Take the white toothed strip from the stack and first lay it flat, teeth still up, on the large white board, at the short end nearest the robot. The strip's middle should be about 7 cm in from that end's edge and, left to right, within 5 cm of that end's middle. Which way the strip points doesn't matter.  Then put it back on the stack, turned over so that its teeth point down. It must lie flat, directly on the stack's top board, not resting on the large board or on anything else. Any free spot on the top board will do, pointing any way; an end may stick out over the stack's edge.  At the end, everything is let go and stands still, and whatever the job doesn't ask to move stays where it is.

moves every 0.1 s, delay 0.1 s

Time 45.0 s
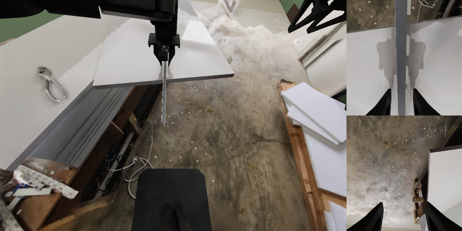C560 R582533335500594534400500500049e629479260 L493572350499600500400499499026e439496310

hold
L502498500500500500517
L505497500500500500517
L509497500500500500516
L512496500500500500507
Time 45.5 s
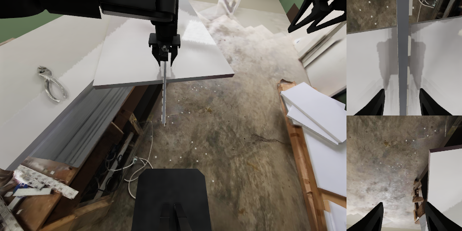C560 R582533335500594534400500500049e629479260 L494572350499600500400499500044e440496310

L511495501
L509493503
L509492503
L509491503
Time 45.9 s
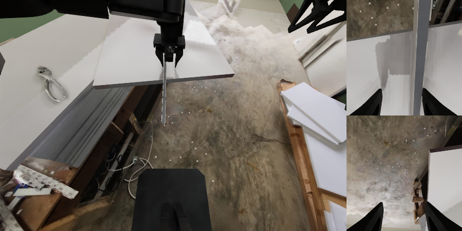C560 R582533335500594534400500500049e629479260 L498572349498600499400498500047e443496311

L509490503
L509487504
L507480504
L506474505
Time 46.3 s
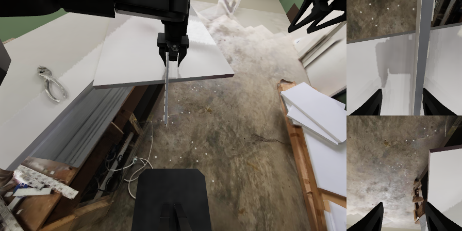C560 R582533335500594534400500500049e629479260 L500571349498600498400498501047e446495311

L503478505
L503487504
L502494502
L502495501
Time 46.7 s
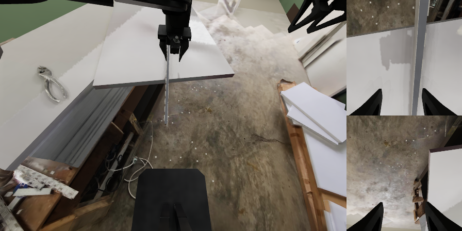C560 R582533335500594534400500500049e629479260 L501566350497600500400497501047e446492310

L502495501
L502495501
L502495502
L502495502
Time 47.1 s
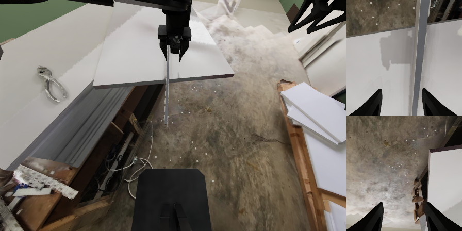C560 R582533335500594534400500500049e629479260 L501566350498600499400498500047e446492310

L501496501
L500497500
hold
hold
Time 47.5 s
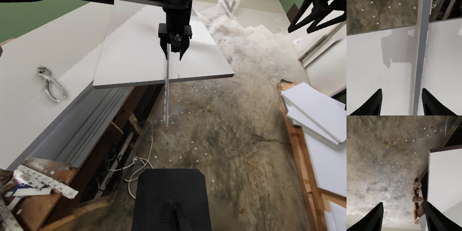C560 R582533335500594534400500500049e629479260 L501565350499600500400499500047e445491310

hold
L499496500500500499500
L498492499500500497500
L493486498500500492500
L487482497500500487500
R493501502 L477480495500500479500
R486502504 L475481492499500474500
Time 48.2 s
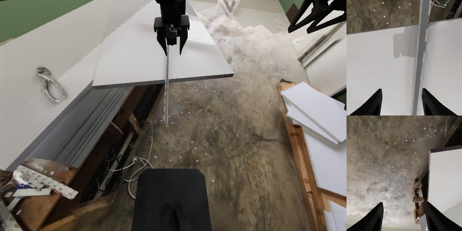C560 R582532335500594535400500501049e628479262 L499557351517599501401517500047e433493307

R467508508498499500500 L473485489498500472500
R453511512497499500500 L473491488498501472500
R440514515496498499500 L474489487499501472500
R436514518497499500500 L473486488499500472500
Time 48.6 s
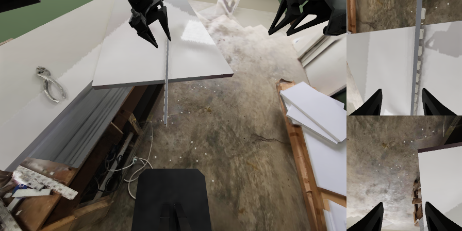C560 R567537339501595531400500501049e618478274 L490548348556583501417556501047e407503299

R433514520497499500500 L473486489499500472500
R433515519496499501500 L472487490499499473500
R434515520497500501500 L472488490498499473500
R435515520497501501500 L472487490499500473500
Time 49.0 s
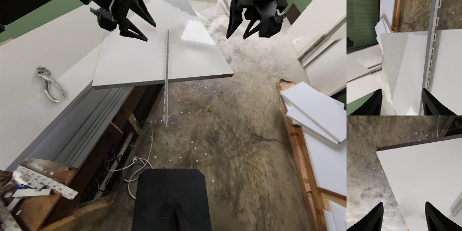C560 R542543346501596528400501501049e598479292 L481539345585553500447585501047e390516287

R434515520496500501500 L472488492499499473500
R434515520497500501500 L471489493498498473500
R436515520497502501500 L472492495498498477500
R436516519496502501500 L474494497498498480500
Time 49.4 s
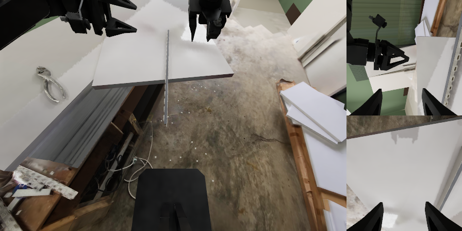C560 R516550353501597524400501500049e575484304 L473531341599517498483599502047e382526277

R446519517493502501500 L480497500498498486500
R457522515491502501500 L485502500498498492500
R478526513489504500500 L490504501498498496500
R491529509487504500500 L493506501
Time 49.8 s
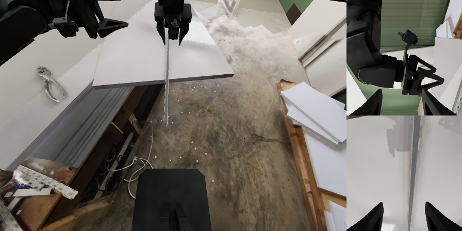C560 R497557357500599511400500499049e556489309 L469528340600501499499600502047e380530274

R500523506490503499500 L495507501
R504515505493503499500e487505501 L495506501
R502507502497501499500 L495506501
R502501503 L495506501
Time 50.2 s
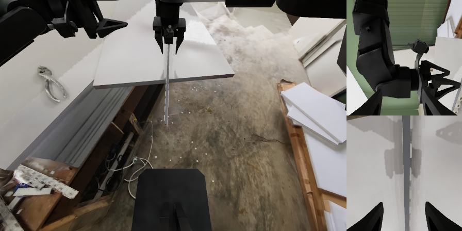C560 R497564358500600499400500502049e550492310 L469529340600501499499600501047e380530273

R500498502 L495505501
R499498501 L497502501
R500498502
R500498501
